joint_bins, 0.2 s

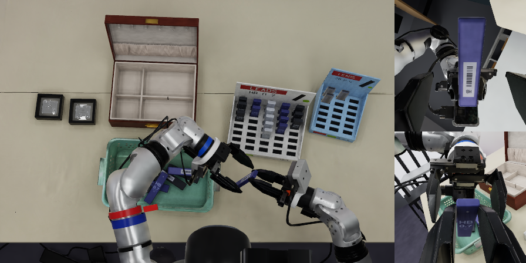R joints -7 -57 -19 -32 84 48 35, 234 -86 218, 38 92 -6, 84 -37 -39, 19. L joints -110 36 -115 24 73 -1 76, 236 -62 199, -52 -79 -31, 83 -39 -40, 69. Camera 1 35 1367, 28 1 -96, 3 -100 0

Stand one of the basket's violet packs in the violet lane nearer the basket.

128 128 128 128 128 128 128 20 129 141 126 133 127 123 140 224
